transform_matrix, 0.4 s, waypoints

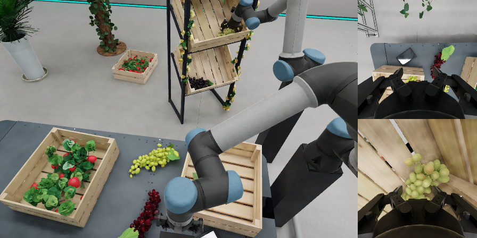R 424 -691 363, 23 -36 -90, -97 0 -25, 85. L 577 652 343, 0 0 -100, 100 2 0, 85. Camera 549 861 1123, 10 -66 -74, -99 -15 0
right matrix: -0.088 -0.969 0.230 0.424 -0.931 -0.002 -0.365 -0.691 0.354 -0.246 -0.902 0.363; gripper: 0.085
left matrix: -0.021 1.000 -0.002 0.577 1.000 0.021 -0.002 0.652 -0.002 -0.002 -1.000 0.343; gripper: 0.085

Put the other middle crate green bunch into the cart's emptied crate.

right matrix: -0.090 -0.969 0.230 0.424 -0.930 -0.001 -0.367 -0.691 0.355 -0.247 -0.902 0.363; gripper: 0.043
left matrix: -0.023 1.000 -0.001 0.577 1.000 0.023 -0.002 0.652 -0.002 -0.001 -1.000 0.344
